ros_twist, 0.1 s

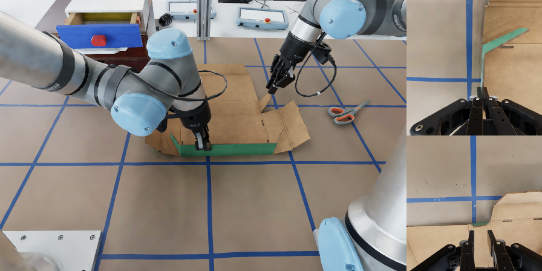R 546 -211 83, -7 28 -96, -100 -2 7, 24. L 335 1 50, 2 -26 -97, 100 2 2, 4. Camera -78 32 577, 65 -3 -76, -2 -100 2

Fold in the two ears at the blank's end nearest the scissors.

right_twist: {linear: {x: -0.006, y: 0.001, z: -0.035}, angular: {x: -0.57, y: -0.15, z: 0.02}}
right_gripper: {position: 0.064}
left_twist: {linear: {x: 0.000, y: 0.000, z: 0.000}, angular: {x: 0.00, y: 0.00, z: 0.00}}
left_gripper: {position: 0.001}
